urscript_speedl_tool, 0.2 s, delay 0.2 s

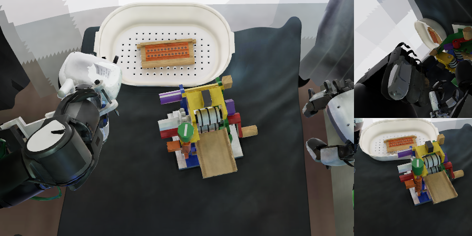R 218 655 240, -54 81 22, 14 34 -93, 35, tips 14 104 81, 16 43 86, 20 76 14, 36 76 4, 53 77 -6. L -159 661 270, 35 94 -1, 0 2 100, 52, tips 42 -108 63, 39 -32 67, 22 -65 6, 36 -66 -10, 51 -64 -22. Camera 843, -2 93 37, 100 2 0

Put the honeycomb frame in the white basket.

speedl(in_tool([0.000, 0.000, 0.000, 0.00, 0.00, 0.00]), a=5) # right
rq_move(144) # right
set_thumb([0.000, 0.000, 0.000]) # right
set_index([0.000, 0.000, 0.000]) # right
set_middle([0.000, 0.000, 0.000]) # right
set_ring([0.000, 0.000, 0.000]) # right
set_little([0.000, 0.000, 0.000]) # right
speedl(in_tool([0.002, -0.012, -0.005, 0.00, 0.00, 0.00]), a=5) # left
rq_move(124) # left
set_thumb([0.000, 0.000, 0.000]) # left
set_index([0.000, 0.000, 0.000]) # left
set_middle([0.000, 0.000, 0.000]) # left
set_ring([0.000, 0.000, 0.000]) # left
set_little([0.000, 0.000, 0.000]) # left
